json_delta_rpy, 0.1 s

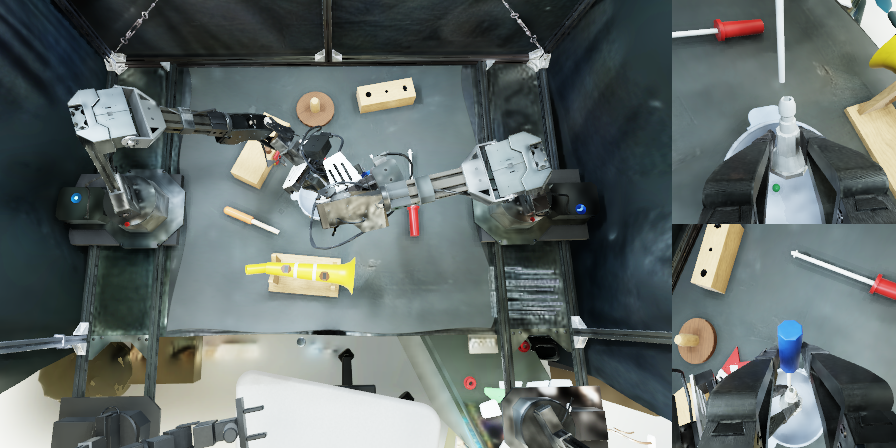R 20 -80 206, 54 -38 -75, -81 -48 -34, 15. L 24 -9 94, -51 -69 -51, -86 43 27, 16. Camera -266 -8 1058, 21 -1 -98, -1 -100 1

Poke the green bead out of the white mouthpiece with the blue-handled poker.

{"right": {"position": {"x": 13.8, "y": -2.9, "z": -5.0}, "rotation": {"roll": -1.7, "pitch": -0.4, "yaw": 2.0}, "grip": 0.00}, "left": {"grip": 0.00}}
